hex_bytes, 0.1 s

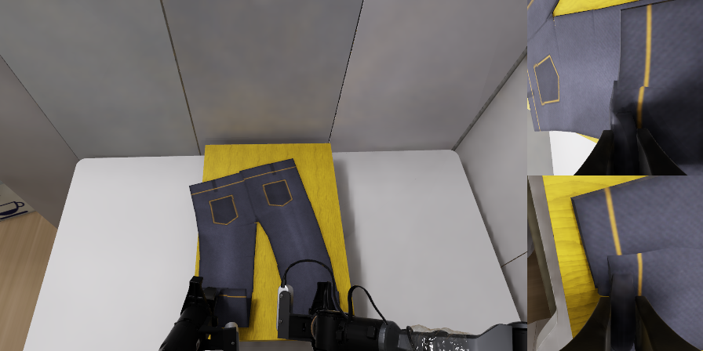R 117 831 148, 4 97 23, 4 -24 97, 12. L -110 793 198, 22 64 74, -2 76 -65, 12. Camera 941, 0 85 53, 100 0 0

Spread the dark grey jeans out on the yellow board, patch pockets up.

800800800800800800FFF7EC7D38268277E2801FFF
